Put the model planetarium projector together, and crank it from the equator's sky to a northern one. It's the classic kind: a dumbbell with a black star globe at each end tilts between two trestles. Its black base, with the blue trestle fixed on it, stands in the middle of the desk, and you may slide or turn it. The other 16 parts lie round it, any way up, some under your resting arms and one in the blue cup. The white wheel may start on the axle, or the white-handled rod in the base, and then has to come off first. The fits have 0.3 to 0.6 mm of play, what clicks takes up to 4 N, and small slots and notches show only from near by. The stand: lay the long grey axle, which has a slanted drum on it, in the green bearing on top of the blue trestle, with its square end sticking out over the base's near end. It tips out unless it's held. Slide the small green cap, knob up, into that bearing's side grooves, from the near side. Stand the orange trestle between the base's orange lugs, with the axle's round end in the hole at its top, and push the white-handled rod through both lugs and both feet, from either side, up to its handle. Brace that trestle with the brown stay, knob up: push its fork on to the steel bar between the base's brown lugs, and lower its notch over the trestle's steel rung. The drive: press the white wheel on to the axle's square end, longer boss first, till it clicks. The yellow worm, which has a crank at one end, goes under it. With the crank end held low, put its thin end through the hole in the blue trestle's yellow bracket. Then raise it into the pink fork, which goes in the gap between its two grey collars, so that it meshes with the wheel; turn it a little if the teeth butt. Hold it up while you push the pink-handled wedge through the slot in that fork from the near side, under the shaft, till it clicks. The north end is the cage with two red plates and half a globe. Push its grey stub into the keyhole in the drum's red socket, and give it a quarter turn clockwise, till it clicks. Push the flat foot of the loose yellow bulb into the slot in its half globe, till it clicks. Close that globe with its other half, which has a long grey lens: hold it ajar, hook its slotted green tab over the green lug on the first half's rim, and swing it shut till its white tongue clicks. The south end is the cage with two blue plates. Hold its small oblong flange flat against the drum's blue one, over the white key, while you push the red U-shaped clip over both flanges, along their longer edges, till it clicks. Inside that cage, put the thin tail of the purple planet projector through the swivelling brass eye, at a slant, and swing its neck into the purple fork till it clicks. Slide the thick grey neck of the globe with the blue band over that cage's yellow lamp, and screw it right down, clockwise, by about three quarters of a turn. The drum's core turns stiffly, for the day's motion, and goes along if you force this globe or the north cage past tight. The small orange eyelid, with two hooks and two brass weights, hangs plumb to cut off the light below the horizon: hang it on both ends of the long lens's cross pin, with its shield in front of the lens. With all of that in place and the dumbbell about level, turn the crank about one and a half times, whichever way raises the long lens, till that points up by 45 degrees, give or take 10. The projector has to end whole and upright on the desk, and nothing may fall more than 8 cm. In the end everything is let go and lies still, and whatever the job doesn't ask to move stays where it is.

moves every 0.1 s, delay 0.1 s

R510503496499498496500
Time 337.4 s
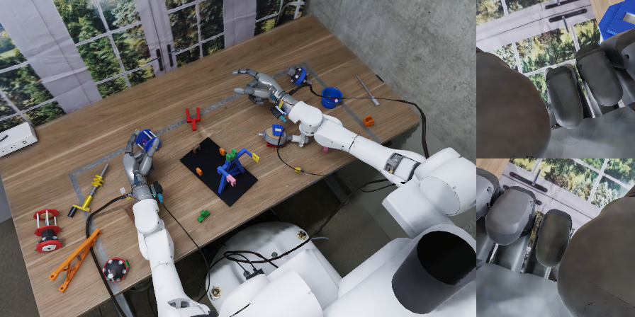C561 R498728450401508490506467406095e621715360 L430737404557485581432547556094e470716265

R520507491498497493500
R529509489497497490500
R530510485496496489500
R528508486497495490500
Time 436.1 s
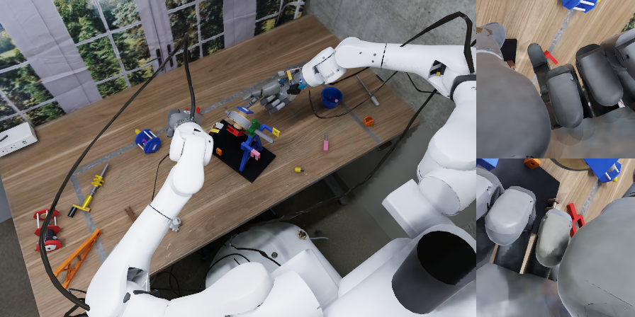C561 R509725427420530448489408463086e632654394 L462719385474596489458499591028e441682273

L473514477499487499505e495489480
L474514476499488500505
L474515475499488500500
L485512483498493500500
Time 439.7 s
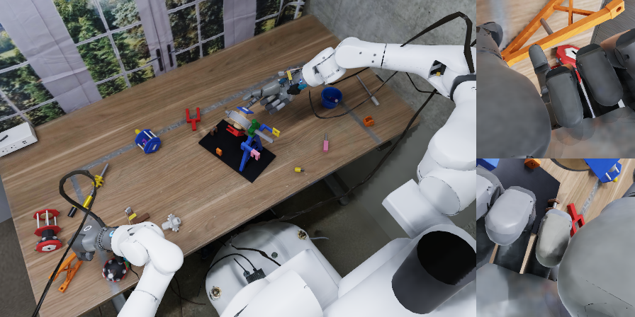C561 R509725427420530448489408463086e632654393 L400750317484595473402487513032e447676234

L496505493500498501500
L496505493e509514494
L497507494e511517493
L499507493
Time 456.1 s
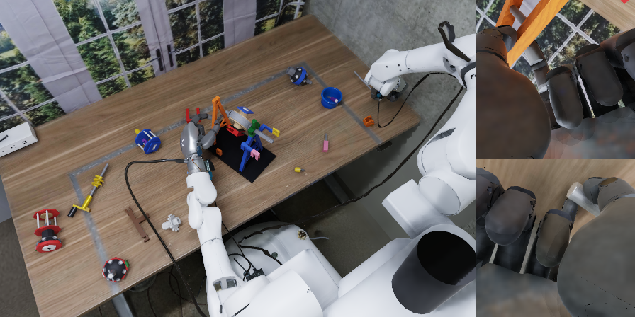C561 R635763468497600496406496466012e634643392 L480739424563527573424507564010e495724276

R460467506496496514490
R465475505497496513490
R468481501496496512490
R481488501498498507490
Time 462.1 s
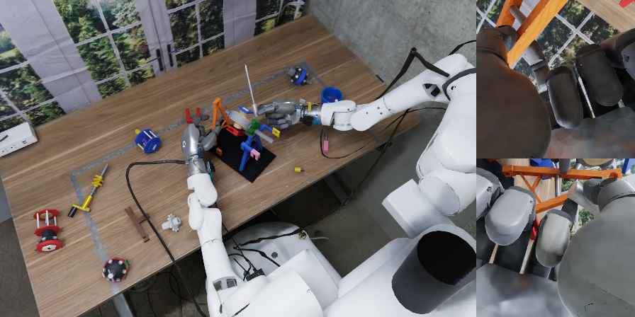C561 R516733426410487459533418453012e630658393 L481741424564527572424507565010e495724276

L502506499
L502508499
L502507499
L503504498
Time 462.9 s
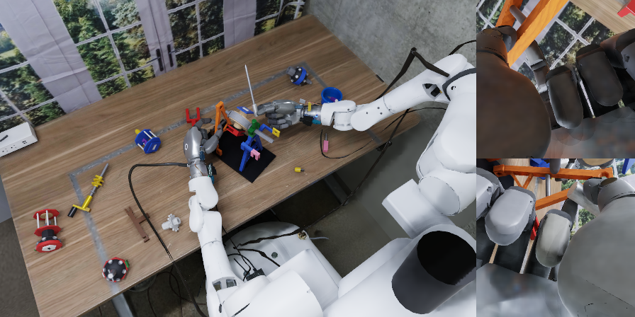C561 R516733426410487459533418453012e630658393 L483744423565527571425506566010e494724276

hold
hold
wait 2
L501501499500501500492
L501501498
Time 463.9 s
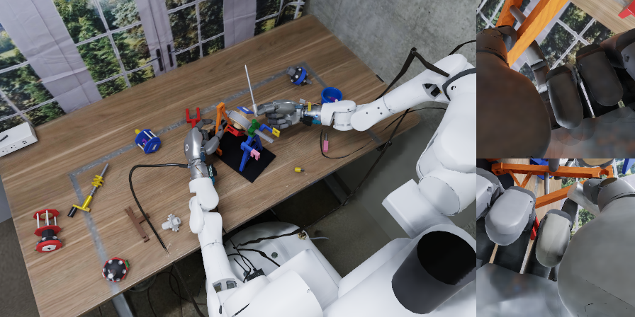C561 R516733426410487459533418453012e630658393 L483744422565527571425506566010e495724276

L502501498
L502501498
L502501498
L504500498
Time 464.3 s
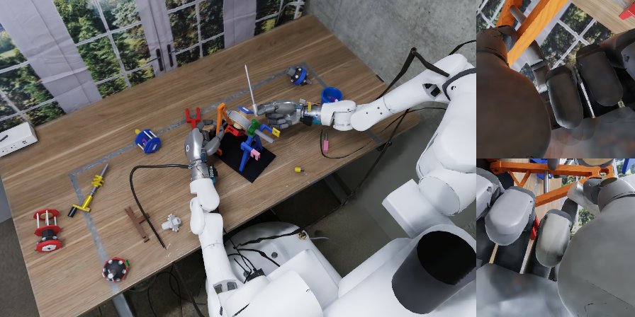C561 R516733426410487459533418453012e630658393 L484744421565527571425506566010e495724275

L505500497
L506500496
L506500496
L504500497
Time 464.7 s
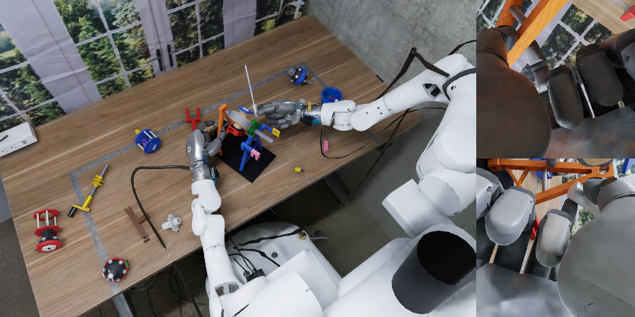C561 R516733426410487459533418453012e630658393 L486744420565527571425506566010e496725273

L503501498
L503500499
L503500499
L503500498
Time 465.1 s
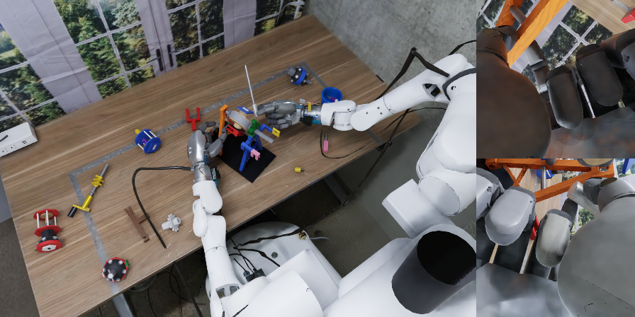C561 R516733426410487459533418453012e630658393 L486744419565527571425506566010e497725272

L503500498
L504500498
L505500497
L505500496
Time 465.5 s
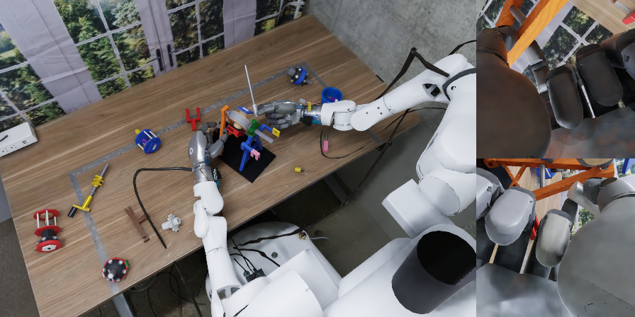C561 R516733426410487459533418453012e630658393 L487744419565527571425506566010e497725271

L506500496
L504500497
L503500498
L502500499
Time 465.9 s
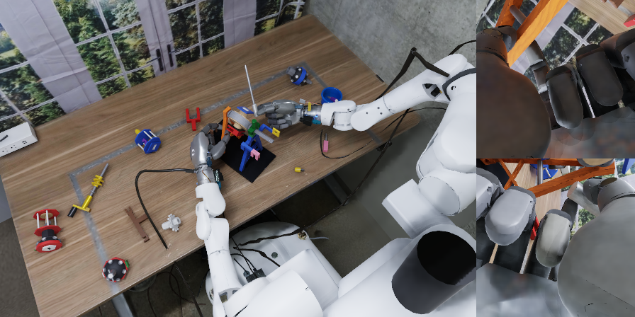C561 R516733426410487459533418453012e630658393 L489744417565527571426506567010e498725270

L502500499
hold
hold
hold
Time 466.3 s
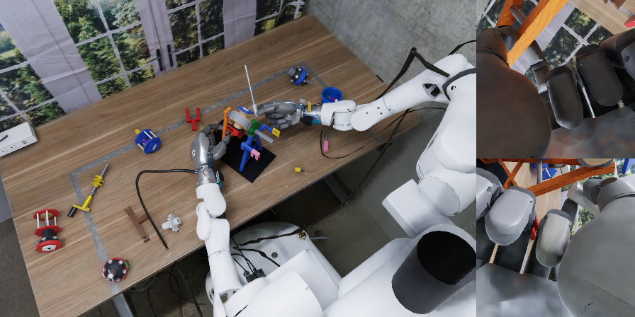C561 R516733426410487459533418453012e630658393 L489744417565527571426506566010e498725269

hold
L500499500
L500498500502500501492
L499497500503500502492
L498497501502500502492
L498496502502500503492
L498495501503500503492
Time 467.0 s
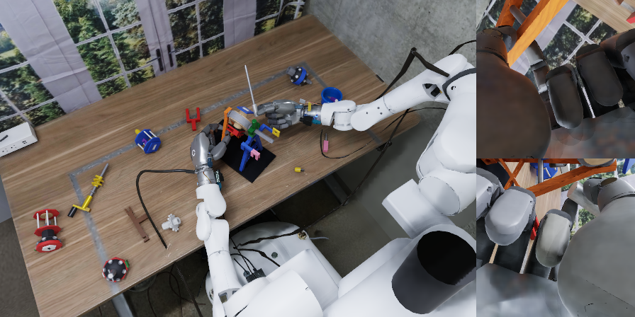C561 R516733426410487459533418453012e630658393 L489743417565527572425502567010e498725270

L498497501
hold
hold
hold
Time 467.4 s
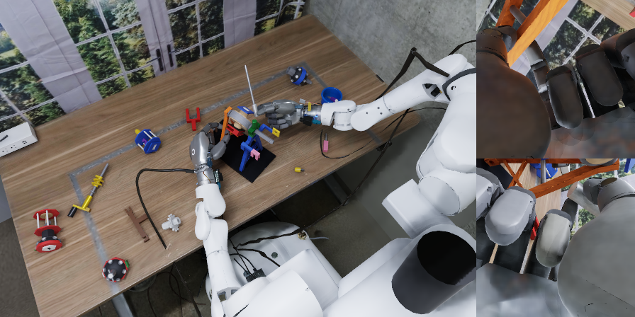C561 R516733426410487459533418453012e630658393 L489743417564527572425500567010e497725270

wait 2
R499503502502496499490
R498505503504493497490
R496508506506490494490
R494509507507487492490
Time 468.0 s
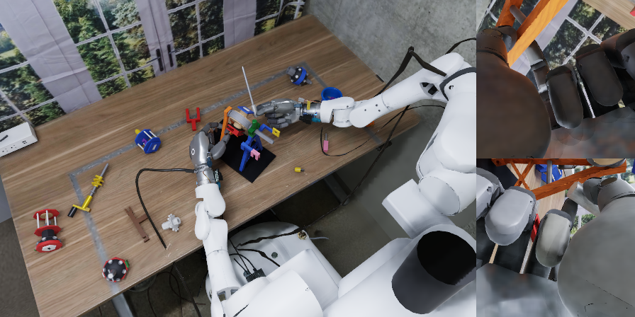C561 R515735426414493450534419453012e627658395 L489742417564526572425499567010e497725271

R494510509508486491490
R494510510509486491490
R494510510509486492490
R494509511508486492490
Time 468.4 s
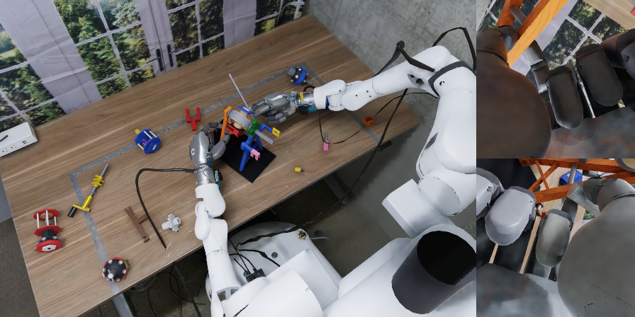C561 R512739428424507435534420451012e619656398 L489742417564526572425499567010e497725271

R495510511508486491490
R495512510508487491490
R495512510508487492490
R495512509508486492490
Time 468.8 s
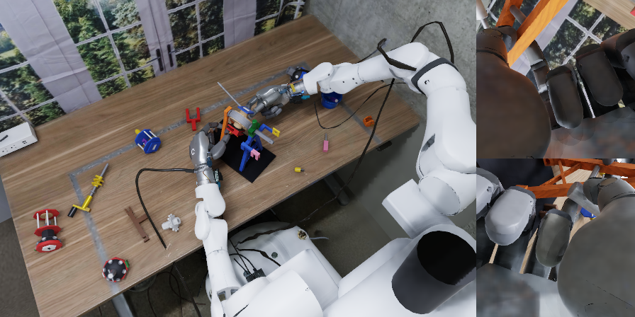C561 R510743431441523423535421450012e607657400 L489742417564526572425499567010e497725271

R495512509508487492490
R496510509507489492490
R498508507505492494490
R498507507504494495490
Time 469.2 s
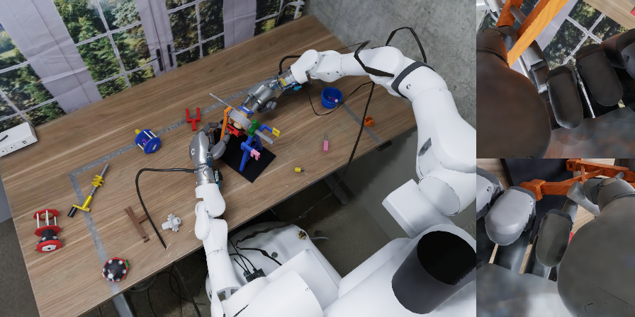C561 R507747434460537416536422448012e594661399 L489742417564526572425499567010e497725271

R499508506504494495490
R498507505504493496490
R499505504503496497490
R499505504503497497490
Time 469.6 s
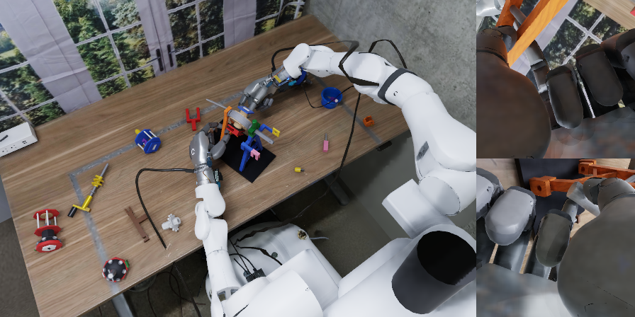C561 R506749435469542415537423448012e587666397 L489742417564526572425499567010e497725271

R500505504503496497490
R499504503502497498490
R501503503
R502502502
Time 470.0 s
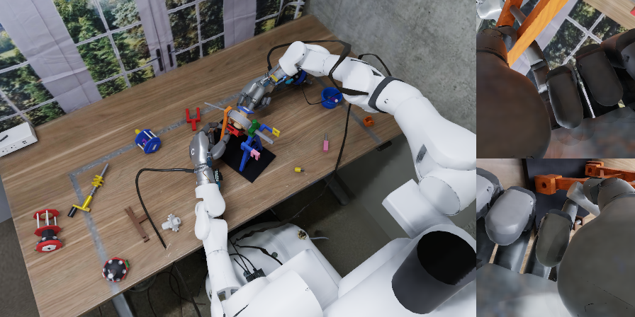C561 R505750436475546415537423448012e582671394 L489742417564526572425499567010e497725271

hold
hold
R502500502
R502500502
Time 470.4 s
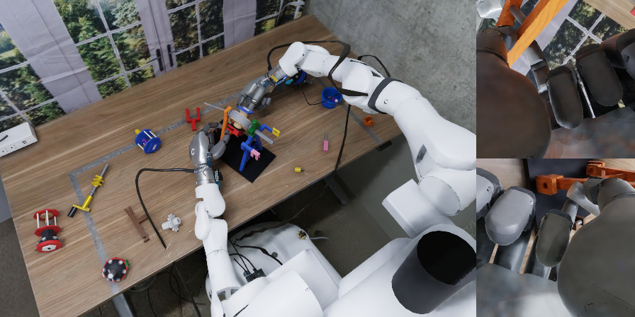C561 R505750435474546415537423448012e581672394 L489742417564526572425499567010e497725271

R501500502
hold
hold
hold
hold
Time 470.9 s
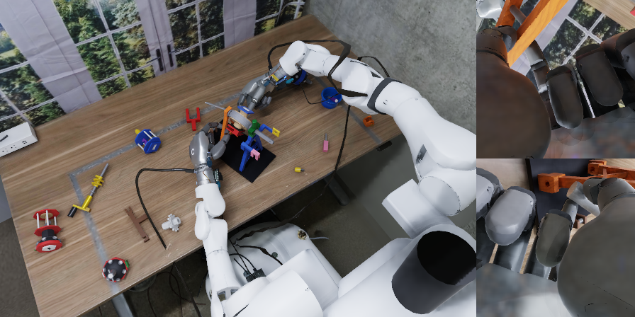C561 R506750436474546415537423447012e582671395 L489742417564526572425499567010e497725271

hold
L500499500
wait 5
R502487502501499500490
R504474504503498499490
R508455512508496499490
R511445515511493499490
R514444519515491499490
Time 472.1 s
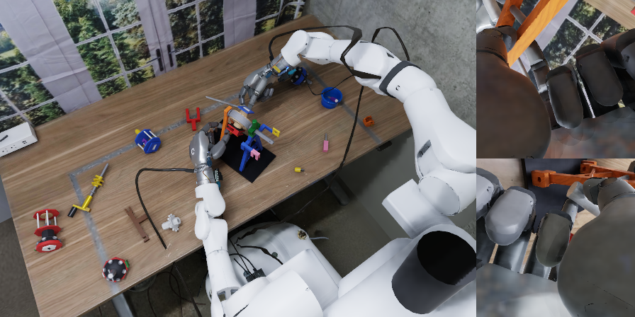C561 R508739438479552417537426444012e587657399 L489742417564526572425499567010e497725271

R516449522517490498490
R517461523517490498490
R518472523517490498490
R519488523517490497490
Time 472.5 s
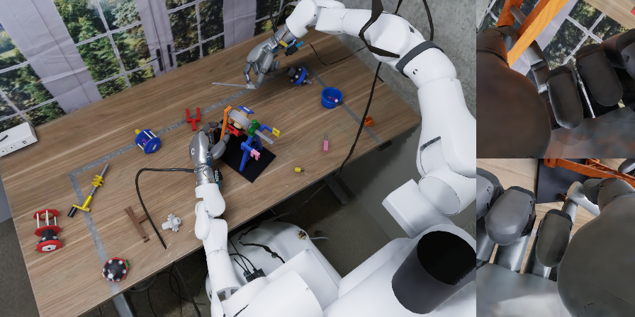C561 R514722447492571430544439434012e591640400 L489742417564526572425499567010e497725271

R519498524517490497490
R518512522517491498490e505504501
R517522521516491498490e505509502
R510517512509494499490
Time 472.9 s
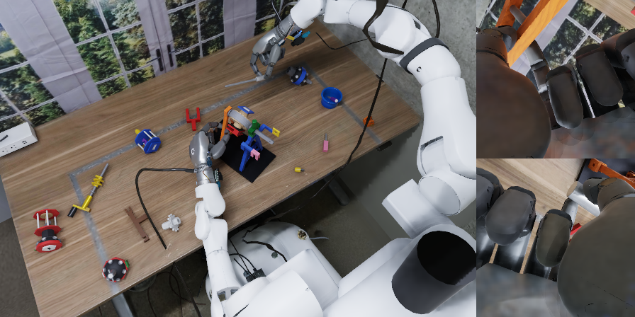C561 R522723456504586449552455428012e592638400 L489742417564526572425499567010e497725271

R507521509507495499490
R508527512509494499490
R512535512510494498490
R510524507506496499490
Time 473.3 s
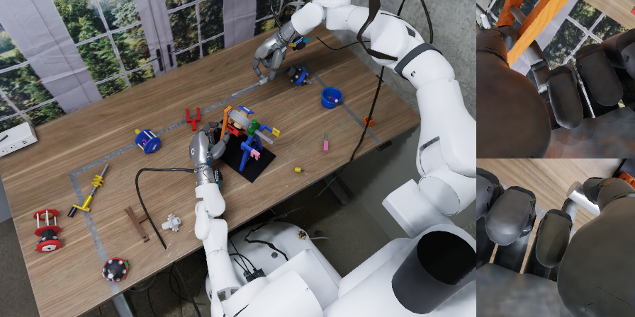C561 R526734462510592463558465427012e591645400 L489742417564526572425499567010e497725271

R508523505505497499490
R507529509507496499490
R510536508507495498490
R509527506505497498490
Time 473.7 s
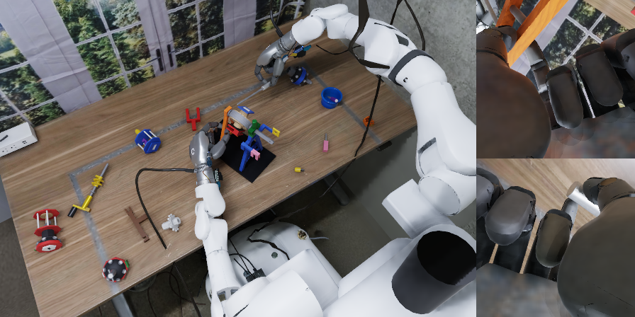C561 R528743464512595471561470427012e589651400 L489742417564526572425499567010e497725271

R507526506504497499490
R506530507506496499490
R507536505505497499490e493538491
R507526503503498499490
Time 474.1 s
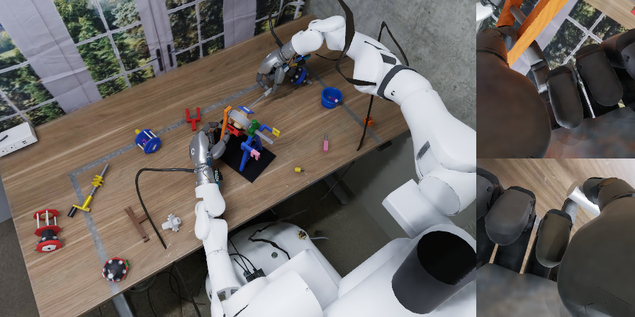C561 R530756467515597480564475428012e586665397 L489742417564526572425499567010e497725271

R506521503503498499490
R503519502502498499490
R499518500
R498514500500498500490
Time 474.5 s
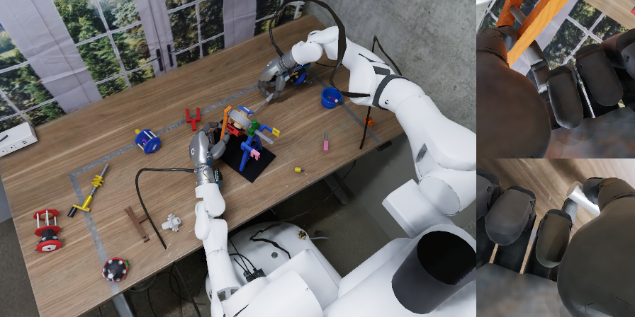C561 R532763468517597484565477427012e585671395 L489742417564526572425499567010e497725271

R499511499502499501490
R499506499
R501502500
hold
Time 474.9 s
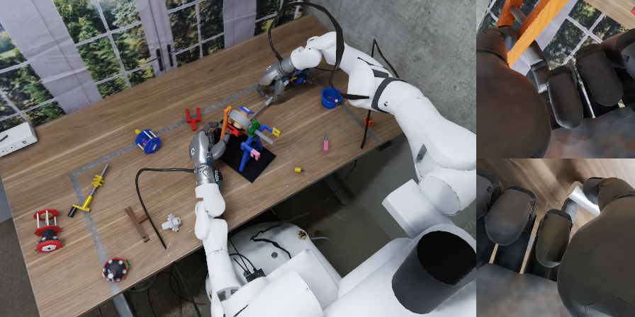C561 R531767467516598486566479428012e585673395 L489742417564526572425499567010e497725271

hold
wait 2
R498488502
R496475504
R497479507500499500490
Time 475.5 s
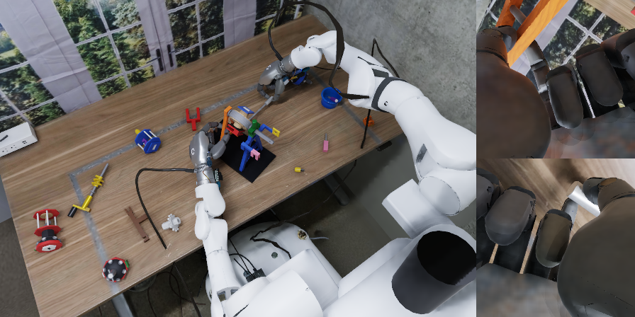C561 R531764467517598486566478428012e585672395 L489742417564526572425499567010e497725271

R500492508
R503509501499499499490
R502514497500501500490
R500510496
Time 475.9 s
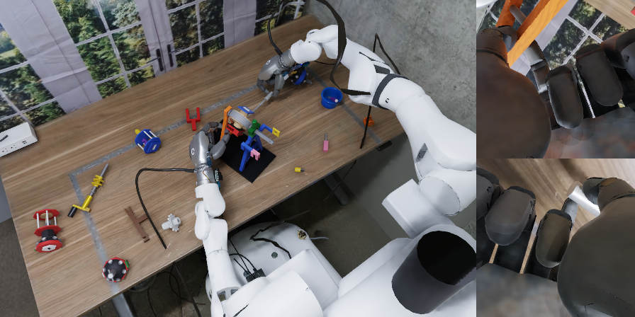C561 R531762469517598487566479428012e585670396 L489742417564526572425499567010e497725271

R501505498
hold
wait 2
R500501500e501498501
R501504502501501501490e504494503
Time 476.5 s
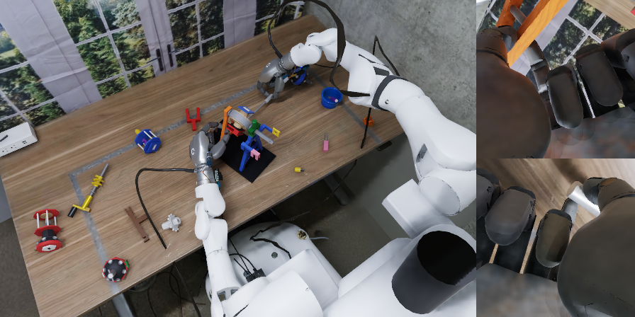C561 R531764468517598487566479427012e586670396 L489742417564526572425499567010e497725271

R503505505502502502490e508489505
R503505507503502504490e512485507
R497502504504501507490e512482507
R497502501505501508490e513477507
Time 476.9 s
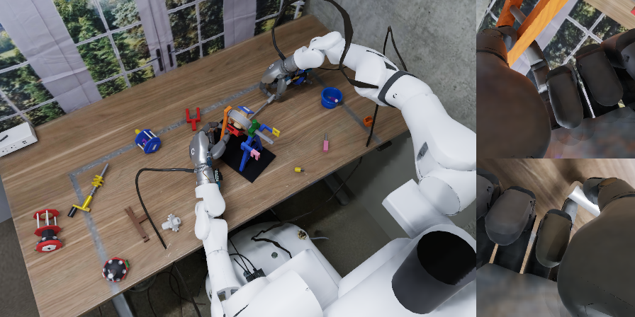C561 R532767471513599490565485425012e589667397 L489742417564526572425499567010e497725271

R507504498506500505490e516475507
R506503493505498505490e518478506
R497497489505497507490e516482504
R493493488505497508490e514483503
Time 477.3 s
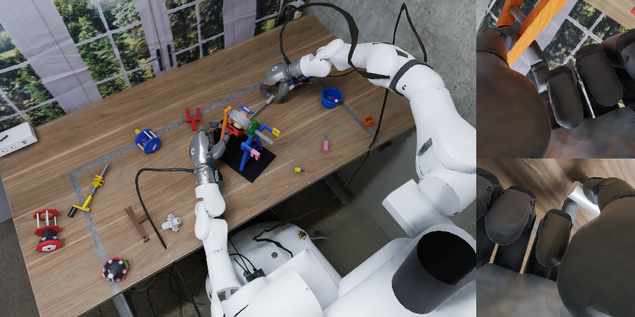C561 R532768469501600500567499425012e596658400 L489742417564526572425499567010e497725271

R494493489503498507490e512486502
R496495492502498504490e507492501
R499498497e504496500
hold
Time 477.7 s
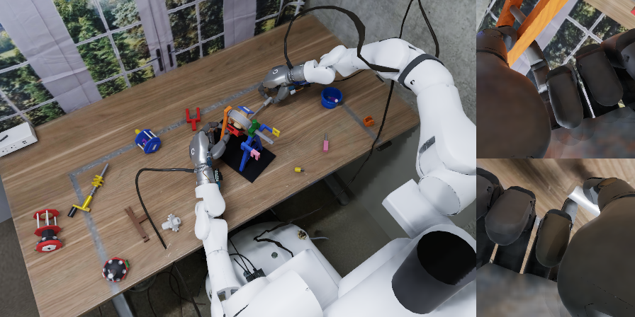C561 R530766466495600504568506427012e599654401 L489742417564526572425499567010e497725271

hold
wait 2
R497501497
R495503494
R496502495
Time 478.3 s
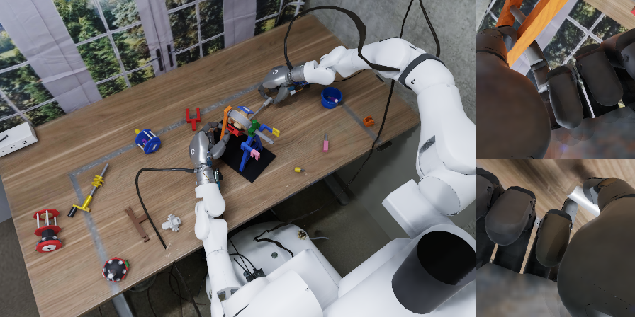C561 R530766466495600504568506427012e599654401 L489742417564526572425499567010e497725271

R496502496
R495502496
R494503494
R495502495
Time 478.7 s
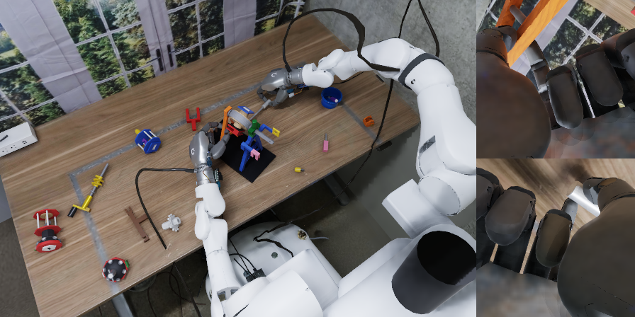C561 R529768464495600504568506427012e599654401 L489742417564526572425499567010e497725271

R496500497e505499500
R496499497e506499500
R496499497
R497500496
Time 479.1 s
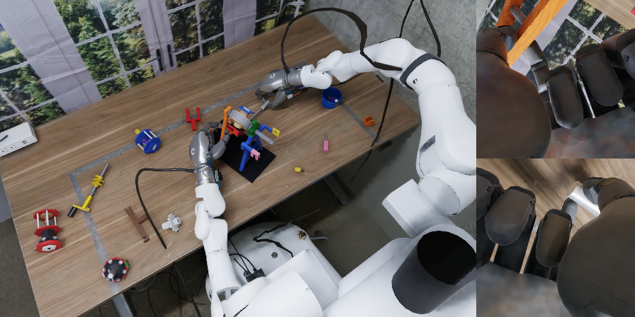C561 R527768463495600504568507427012e600653401 L489742417564526572425499567010e497725271

hold
hold
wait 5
R500500500499500498490
R500500500498500497490
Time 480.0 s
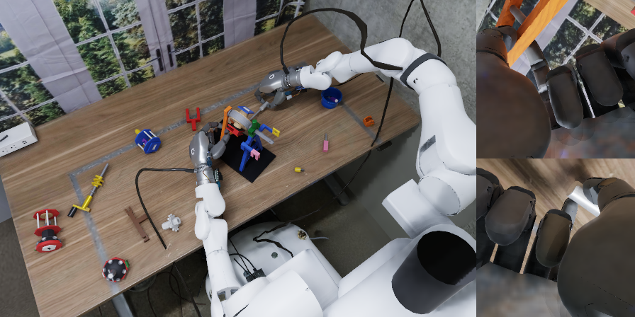C561 R527768462495600504568506427012e600653401 L489742417564526572425499567010e497725271

R497499500
R496498500
R497499498
R496499498
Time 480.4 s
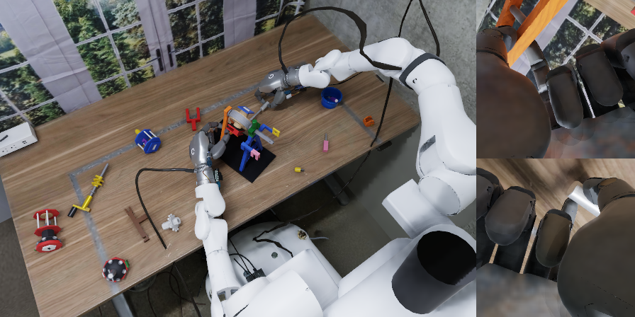C561 R527768462498600502568503427012e599653401 L489742417564526572425499567010e497725271

R497500498
R497500498
R496499497
R496499497
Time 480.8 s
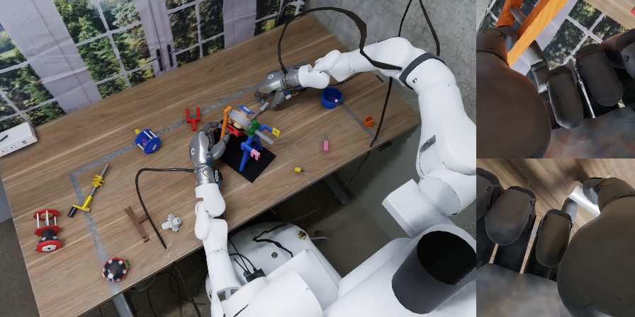C561 R527768462498600503568503427012e599653401 L489742417564526572425499567010e497725271

R495500495
R494500494
R494500493
R493500493
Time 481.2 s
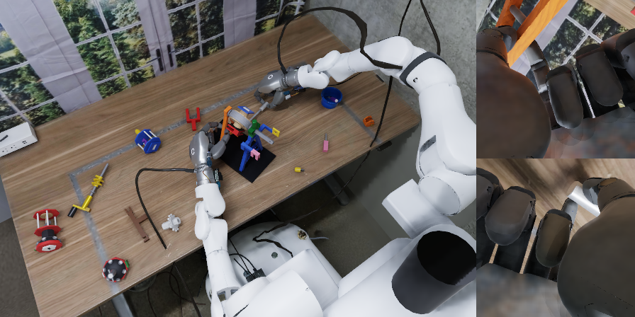C561 R527768462498600503568504427012e599652401 L488742417564526572425499567010e497725271

R500500500500500500491
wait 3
R499500499
R498500498
R497500498
R497500498500499501491
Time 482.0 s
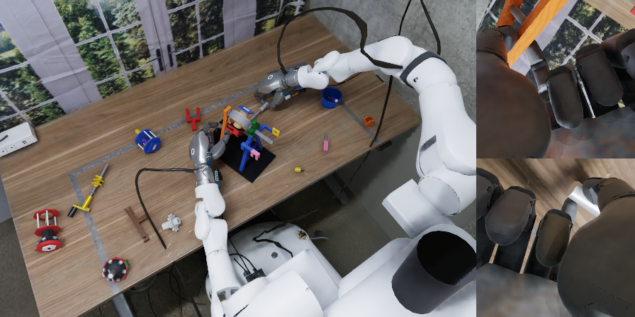C561 R527768461498600503568504427012e599652401 L488742417564526572425499567010e497725271

R497500497
R497501497
R498501497
R498501498
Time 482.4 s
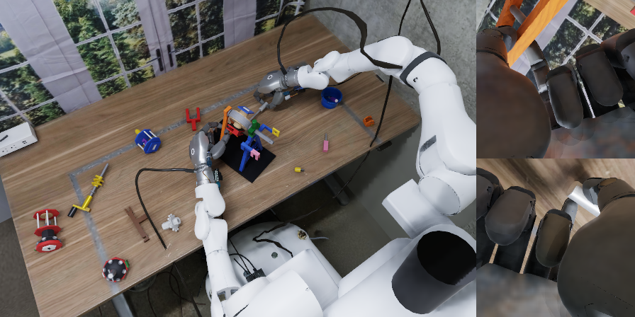C561 R526768461498600503568504427012e599652401 L488742417564526572425499567010e497725271

R499501499
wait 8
R498500497
R496500496
R496499495
